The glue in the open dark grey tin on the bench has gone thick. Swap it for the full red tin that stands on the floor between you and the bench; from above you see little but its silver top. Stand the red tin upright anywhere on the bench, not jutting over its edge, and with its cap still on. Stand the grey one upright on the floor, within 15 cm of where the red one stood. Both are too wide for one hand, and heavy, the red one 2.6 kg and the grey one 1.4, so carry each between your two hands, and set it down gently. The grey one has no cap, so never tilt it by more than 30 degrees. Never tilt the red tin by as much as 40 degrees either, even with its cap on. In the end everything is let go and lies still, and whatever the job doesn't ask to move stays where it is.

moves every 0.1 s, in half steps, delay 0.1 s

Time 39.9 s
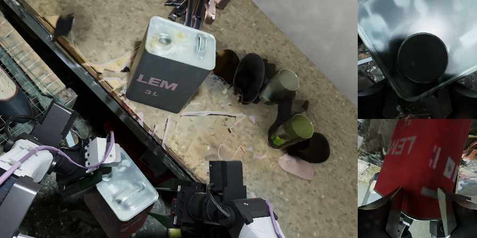C557 R574707298462590521497522402052 L540718309580559502515484402052

R386270590579466579500 L602322459511558417500
R384270590581466579500 L603318461513558414500
R384272590582466581500 L603316461513558414500
R386272590581466579500 L603314461513558414500
R386272590581466579500 L603312461513558414500
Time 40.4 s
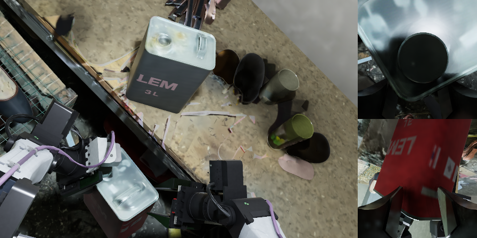C557 R574706298462590521497522402052 L540718309580560502515484403052

R386274590581466579500 L603310461513558414500
R386274590581466579500 L605312461512558412500
R386276590581466579500 L607314460512558412500
R388276590581466579500 L607316460512558410500
R388276590581466577500 L607316460512558410500
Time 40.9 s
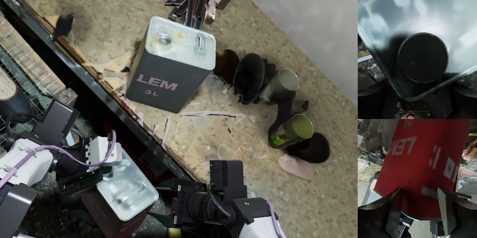C557 R573706298462590521497522402052 L540717309579561502516484403052

R388276590581466577500 L607316460512558410500
R388276590581468577500 L607316460512558410500
R388276590581466577500 L607316460512558410500
R388276590581466577500 L607316462512558410500
R388278590581466577500 L607316460512558410500
R388274590581468577500 L607314460512558410500
R388272590581468577500 L607312460512558410500
R390266587579468577500 L607308460512558410500
R390262587579468577500 L606304458512560410500
R390258587579468577500 L606302458512560410500
R392254587581468579500 L606300458512560410500
R392252587581470579500 L606296458512560410500
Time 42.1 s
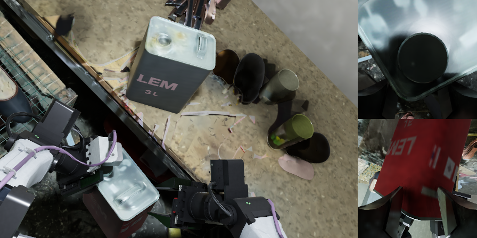C557 R574705298462590521497521402052 L540716309579561502515484403052

R392250587581470579500 L604292457512560412500
R392248587581470579500 L604288457512560412500
R392248587581470579500 L602288455513560414500
R391250585581470579500 L603288453513560414500
R393250583581470579500 L603288451511560415500
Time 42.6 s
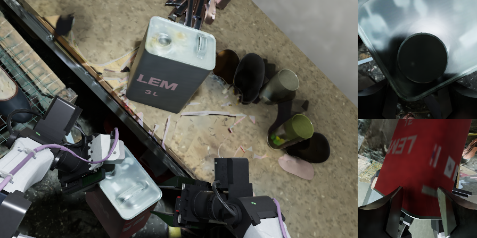C557 R574701298463590522496522402052 L541713309580560502514484402052

R393254583581470579500 L602292449510560413500
R395258580579470579500 L602298445509562413500
R394258578579472579500 L604298444507562413500
R395252580579472579500 L604294444507562413500
R397250580581472579500 L604290444507562413500
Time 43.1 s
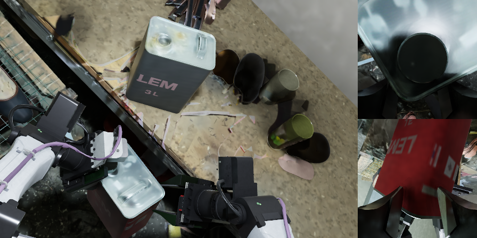C557 R574697298462590522495522403051 L541710309579561501514484402052

R399254581581472577500 L604286446507562413500
R401262581581474575500 L604284448507562413500
R401266581581474575500 L604280448507562413500
R401270581581474575500 L604282448509562413500
R403276581578474573500 L605282450509562413500
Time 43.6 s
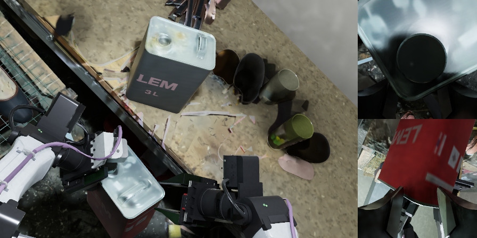C557 R574694298461589523495523403051 L541710309579561501514483402051

R403276581578474573500 L605282450509562413500
R403278581578474573500 L605282450509562413500
R403278581578474573500 L605282450509562413500
R403278581578474573500 L605282450509562413500
R403278581578474573500 L605282450509562413500
R403278581578474573500 L605282450509562413500
R402284577578474573504 L602300459515558414504
R403290573578472573500 L600320468523556416500
R403292571580472573490 L602318467525556414490
R405296570580470573490 L603316463527556414490
R407302568582468572490 L603314461529556413490
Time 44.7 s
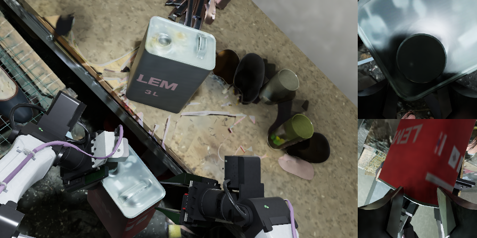C557 R574693298460588525494525403050 L541709310579561501513485402051

R406306566582466572490 L603312461531556415490
R406312562583466574490 L604314459531558415490
R405316558583464574504 L604318457532558417490
R404318554580464573500 L604318457534558417490
R406318552580462573490 L606316456534560417490
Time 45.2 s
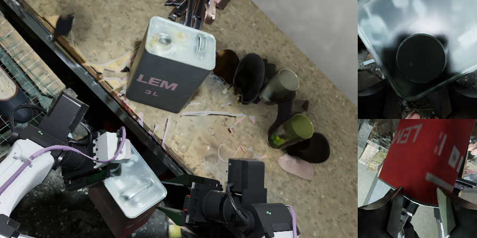C557 R574692299459586529494530405050 L541707310578562505514490401051

R405318548580460573490 L608312456536560416490
R407318546580460573504 L612310455537560416504
R406316542580458571490 L614306457539562414500
R406316540580458571493 L616302458541562413500
R408314539580458571493 L619298460541564411500
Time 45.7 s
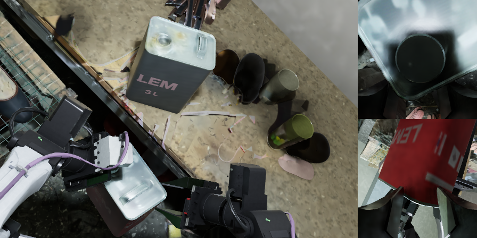C557 R574693298456584532494533406050 L541706310576564509515496401050

R408314539580456571493 L619294460543564411500
R407310537580456569490 L621292460542566409500
R409310537579456567490 L623292459542566409500
R409310537577456567490 L625294461540568409500
R409312537575456568504 L625296459538568410500
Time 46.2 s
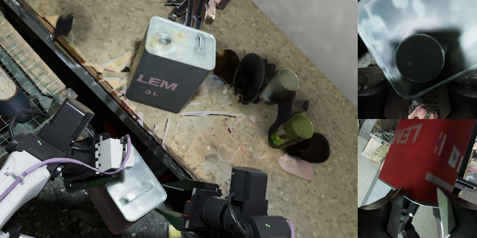C557 R574693298455582535493536407050 L540705310575565512515500401050

R407312537575456566500 L623298459538568408500
R407312537575456566490 L623296461538568408500
R408312539575456566490 L623296461538568408500
R408312539575456566490 L623296461538568408500
R408312539575456566504 L623296461538568408500
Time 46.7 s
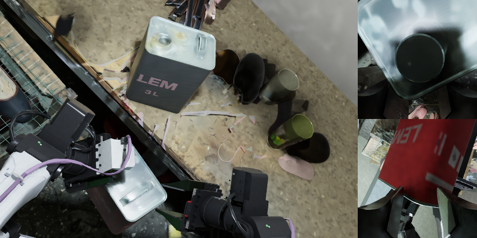C557 R574693298454582535493536407050 L540705310575566512515500401050

R408312539575456566500 L623296461538568408500
R409310537575456566490 L625292461540568407500
R409308535575456566490 L625288463542568407500
R410304533575456566490 L627282462544568409500
R412300530575456566490 L629276462546568408500
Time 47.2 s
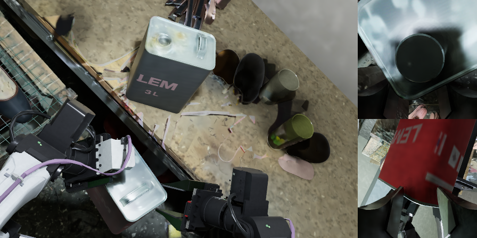C557 R574693298454582535493536407050 L540705310575566512516501401050

R416298528575454566490 L632268464548568408490
R417294525575454566490 L634262463550568406490
R417292525575456566490 L636254465552570405504
R420288527577456565490 L636246467554570405500
R422284529577456563490 L638238467555570402500
